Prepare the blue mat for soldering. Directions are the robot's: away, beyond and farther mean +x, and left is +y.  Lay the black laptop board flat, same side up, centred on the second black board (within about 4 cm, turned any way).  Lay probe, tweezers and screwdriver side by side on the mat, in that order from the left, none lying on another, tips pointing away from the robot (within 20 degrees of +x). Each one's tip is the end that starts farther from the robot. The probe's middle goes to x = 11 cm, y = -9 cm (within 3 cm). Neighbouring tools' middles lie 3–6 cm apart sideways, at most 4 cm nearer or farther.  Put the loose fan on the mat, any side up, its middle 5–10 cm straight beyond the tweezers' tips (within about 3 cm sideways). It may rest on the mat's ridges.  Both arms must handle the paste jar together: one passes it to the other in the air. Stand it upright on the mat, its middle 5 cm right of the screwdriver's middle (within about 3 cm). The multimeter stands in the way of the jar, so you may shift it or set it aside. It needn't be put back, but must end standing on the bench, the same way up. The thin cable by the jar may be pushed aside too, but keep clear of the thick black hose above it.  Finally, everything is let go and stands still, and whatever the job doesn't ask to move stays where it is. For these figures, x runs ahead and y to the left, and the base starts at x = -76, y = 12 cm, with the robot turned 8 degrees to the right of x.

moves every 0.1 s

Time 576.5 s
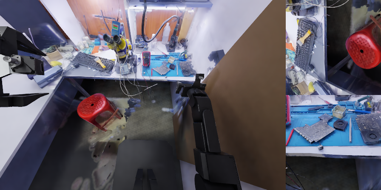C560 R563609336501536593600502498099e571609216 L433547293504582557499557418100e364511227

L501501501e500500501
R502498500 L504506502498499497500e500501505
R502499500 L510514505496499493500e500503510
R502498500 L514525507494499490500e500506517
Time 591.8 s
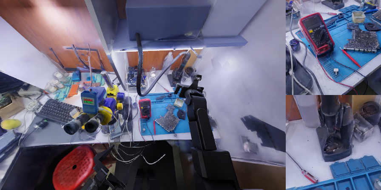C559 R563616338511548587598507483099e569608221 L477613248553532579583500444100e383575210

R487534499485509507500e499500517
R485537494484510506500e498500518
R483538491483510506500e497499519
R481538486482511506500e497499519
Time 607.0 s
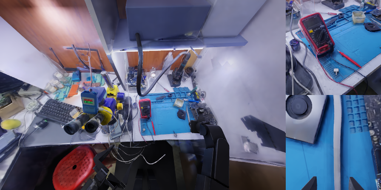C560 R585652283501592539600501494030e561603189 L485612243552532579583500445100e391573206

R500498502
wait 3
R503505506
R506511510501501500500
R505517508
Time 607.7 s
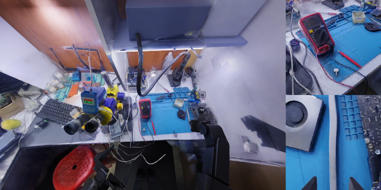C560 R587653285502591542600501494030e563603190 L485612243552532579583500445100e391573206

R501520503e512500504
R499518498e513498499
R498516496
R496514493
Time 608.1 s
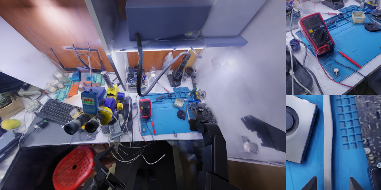C560 R588657287502590543600500494030e566603191 L485612243552532579583500445100e391573206

R495514491
R497512491
R497511492e508497495
R497508493e508497496
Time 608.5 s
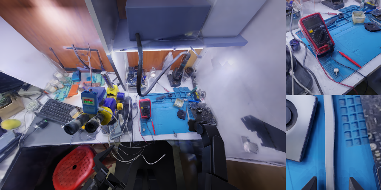C560 R587659286502590542600501493030e567603190 L485612243552532579583500445100e391573206

R497506494
R498505495
R498505496
R498505496499500500470
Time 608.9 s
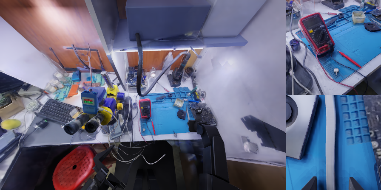C560 R587660286502591542600501494023e569603190 L485612243552532579583500445100e391573206

R498504496499500500470
R498503497499500500484
R498502498499500500493
R498502498499500500493
R499502498499500500493
R500493498
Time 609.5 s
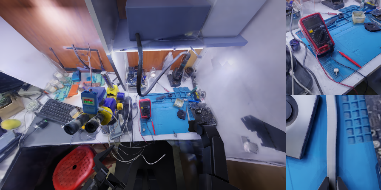C560 R587660285502591542600500494007e569603190 L485612243552532579583500445100e391573206

R500484498
R500476500
R501472504503501500493
R501477508504501500493e505498498
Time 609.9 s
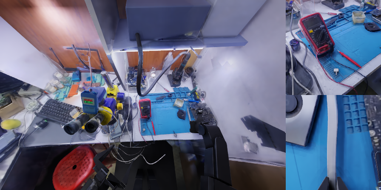C560 R587655283502592539600500493007e569602188 L485612243552532579583500445100e391573206

R501485507504501500493e505498499
R499492503
R503492504
R503491506
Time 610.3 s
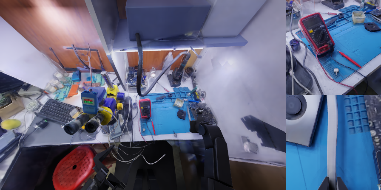C560 R586655283502592539600501493007e569602188 L485612243552532579583500445100e391573206

R503491506
R502492505
R501495503
R501497503
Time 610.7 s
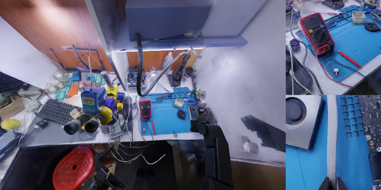C560 R586653284502591541600501493007e569602188 L485612243552532579583500445100e391573206

R501498502
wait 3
R489500498500498500493
R479500496500496500493
R460500492500492500493
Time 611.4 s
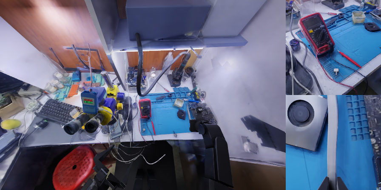C560 R584652284503591541600498497007e569602187 L485612243552532579583500445100e391573206

R446501486499490501493
R433502484499489503493e484494483
R433500486500489503493e488494486
R438499488500488502493
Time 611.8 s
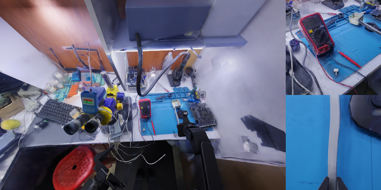C560 R562653279496592540599499512007e565600182 L485612243552532579583500445100e391573206

R443499491500490502493
R459507493500494502493e496499498
R471516492499496502493e506499500
R485520493498497501493
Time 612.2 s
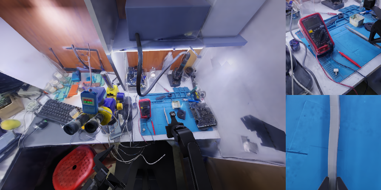C559 R540655283491590542598500520007e555601186 L477613248553532579583500444100e383575210

R497522492497499499493
R499515495
R499511496e513500504
R499507498e513500504
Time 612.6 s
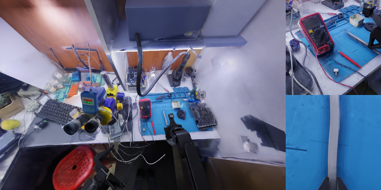C559 R539659282492591541598500519007e557601186 L477613248553532579583500444100e383575210

R500505497
R498503499
R497502500
R497502499
R497502499
R497502500
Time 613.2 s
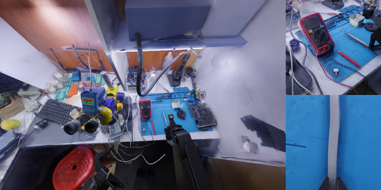C559 R540660281492591540598500520007e559601186 L477613248553532579583500444100e383575210

R498501500
hold
hold
hold
R500500501500500500518
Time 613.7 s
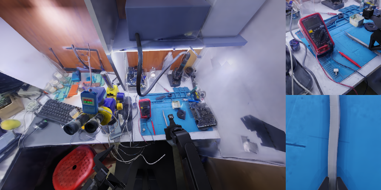C559 R540661281492591540598500520008e559601186 L477613248553532579583500444100e383575210

R500500500500500500518
R500500500500500500515
hold
hold
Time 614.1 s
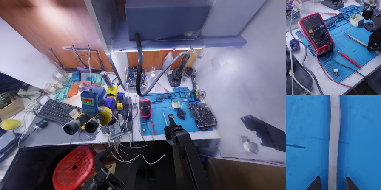C559 R540661281492591540598500520023e559601187 L477613248553532579583500444100e383575210

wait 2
R500488500
R501477500
R509466511503509501516
R518462519505518501516
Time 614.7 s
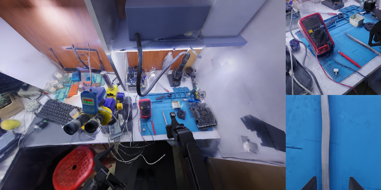C559 R542654283496592539599499513034e558601187 L477613248553532579583500444100e383575210

R524474525506525502528e487504509
R528485530507527501521e490507518
R530494532505523500526
R531500529503521501517
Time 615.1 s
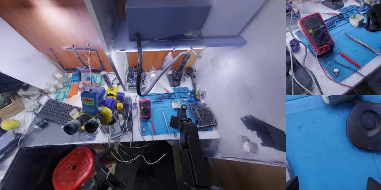C559 R554648294511589545598499478068e554604193 L477613248553532579583500444100e383575210

R529505525501515501512
R527506524500508501505e519506526
R523506517500504501500e528504520
R523504512
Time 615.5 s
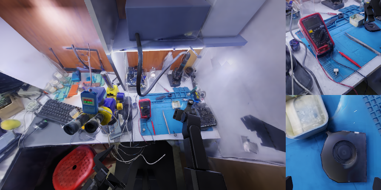C560 R571649298515588545595501468076e565605198 L485612243552532579583500445100e391573206

R510503504
R503501502
R503499501
R503499501
R503499501
R503499501
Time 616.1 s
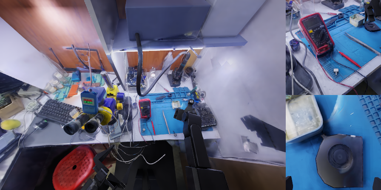C560 R572650298514588545595501468076e567606199 L485612243552532579583500445100e391573206

R503499500
R503499500
R503499500
hold
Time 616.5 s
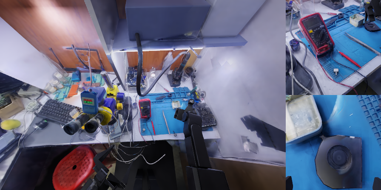C560 R573650299514588545595501468076e567606200 L485612243552532579583500445100e391573206

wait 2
R506506510
R512512519
R512516517499501499500
R507517507
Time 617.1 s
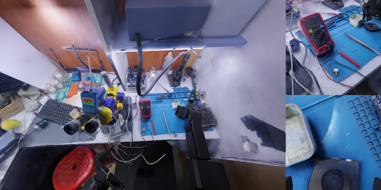C560 R576653305515588546595501468076e570606205 L485612243552532579583500445100e391573206

R499517497
R498515493e505499499
R497511494e506498498
R497509494
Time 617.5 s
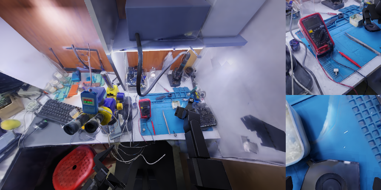C560 R577657305515588545594501466076e571606205 L485612243552532579583500445100e391573206

R495508494
R494507494
R494505494
R494504494
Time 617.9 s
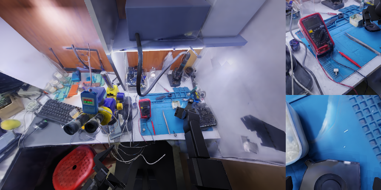C560 R577658304516588545594501466076e571606205 L485612243552532579583500445100e391573206

R494504494499500501460
R494504494499500501460
R494504494499499500460
R494504494499499500460
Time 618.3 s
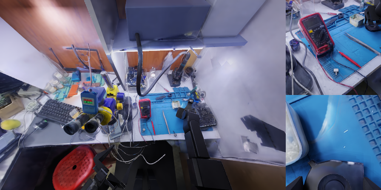C560 R577658304516587546594501466056e571606205 L485612243552532579583500445100e391573206

R495504495499500500460
R497503495499500501460
R498494496e505498498
R499486496
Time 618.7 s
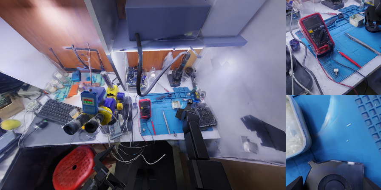C560 R575658302515589544594501466056e571606204 L485612243552532579583500445100e391573206

R499478500
R505471506
R506474510504500498490
R506481511504500498490
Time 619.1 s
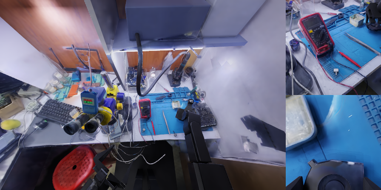C560 R574654300513590542594501467056e572606203 L485612243552532579583500445100e391573206

R505488510504500498490
R506488510504500498490
R506489509503500498490
R506489509503500499490
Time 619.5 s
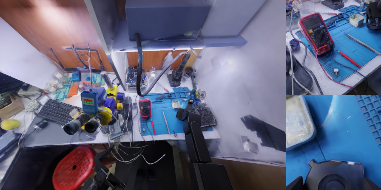C560 R575654301514589542594501467056e572606203 L485612243552532579583500445100e391573206

R504491508503500499490
R503493506
R501495505
R501496504
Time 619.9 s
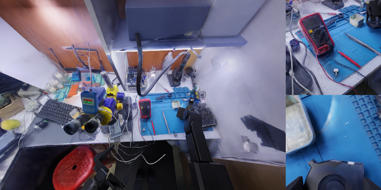C560 R575652302515589544594501467056e572606203 L485612243552532579583500445100e391573206

R501498502
hold
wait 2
R493496505
R487492510
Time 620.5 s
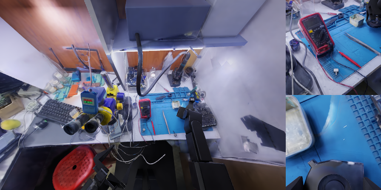C560 R576651303516588544594499466056e572606205 L485612243552532579583500445100e391573206

R471487522501498501490
R458486529501497502490
R443493535500492503490
R439501536499488502490e487502542
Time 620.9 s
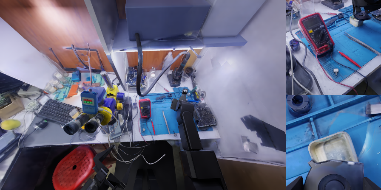C559 R555646320514587547596500472056e560609220 L477613248553532579583500444100e383575210

R443509533498486501490e493500542
R447510531497486501490
R455512526497489501490
R455512523498490502490
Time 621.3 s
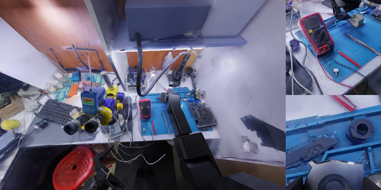C559 R539648334507587549599499489056e558608235 L477613248553532579583500444100e383575210

R465520512497492502490e494496523
R477526504497495501490e499497516
R489526498497497499490
R496523495497500500490
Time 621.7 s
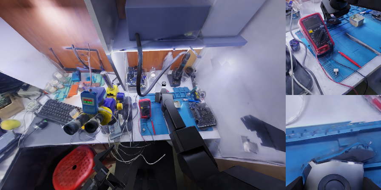C559 R532654337502587549600500495056e557607241 L477613248553532579583500444100e383575210

R497515496
R496510497e505498505
R495506498e505498506
R498503499
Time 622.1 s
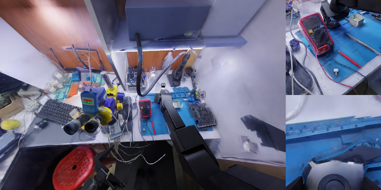C559 R531657337502588548600501494056e558607242 L477613248553532579583500444100e383575210

R500503498
R498504498
R499504498
R499503498
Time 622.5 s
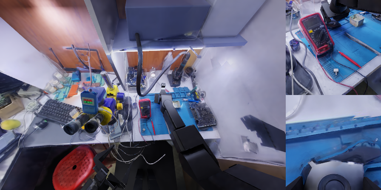C559 R531657337502588548600501494056e558607242 L477613248553532579583500444100e383575210

R499502498
R499502498
R499502499
R499502499
R500502498
R500502498
R500501498
hold
R500501499499500500516
R500500500500500500516
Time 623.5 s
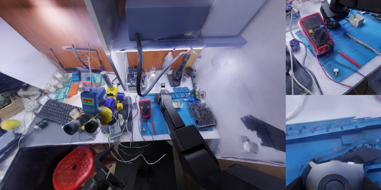C560 R539657332502588547600500495062e566606238 L485612243552532579583500445100e391573206

R500500499500500500515
R499496501
R499495502
R499496502
R499497501
R499487502
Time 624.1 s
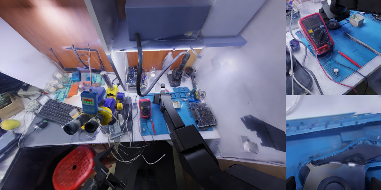C560 R539657332502589546600500495071e567606238 L485612243552532579583500445100e391573206

R500477502500499500500
R503473508502490500495
R509475514504482500495
R518485516503479499490
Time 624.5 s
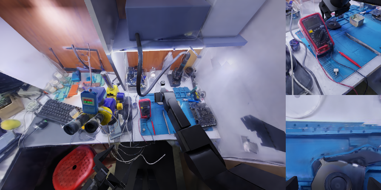C560 R539650333491589546599503513064e574604240 L485612243552532579583500445100e391573206

R518489521503477498493
R515494520502476498489
R516499519501477498493
R520504517501478497490
